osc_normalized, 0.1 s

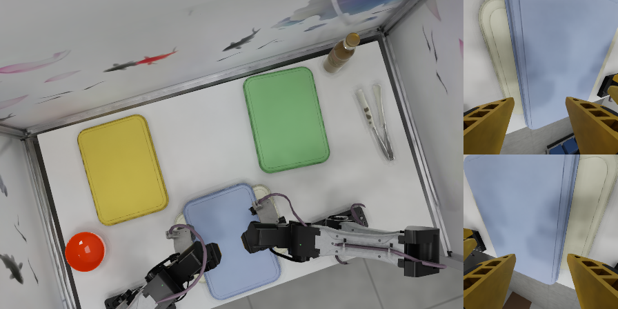R 67 -93 81, 2 35 -93, 0 -93 -35, 74. L 70 84 80, 1 -34 -94, 1 -94 34, 73. Camera 230 -65 1212, 7 -3 -100, -34 -94 0

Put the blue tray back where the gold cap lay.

[0.000, 0.000, 0.000, 0.000, 0.000, 0.000, -0.56, -0.001, 0.003, -0.004, 0.000, 0.000, 0.000, -0.56]
